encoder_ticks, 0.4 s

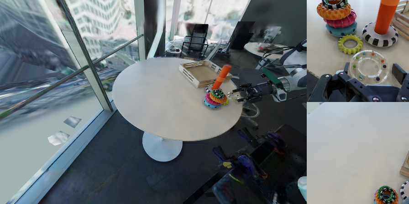R joints -24 32 -20 -129 79 110 24, 459 -191 20, 53 65 -55, 77 -63 0, 88. Camera 279 510 466, 60 -34 -72, -47 -88 2
1769,2411,1819,581,2950,3302,2318,88

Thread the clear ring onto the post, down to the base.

1780,2406,1817,569,2951,3330,2319,88
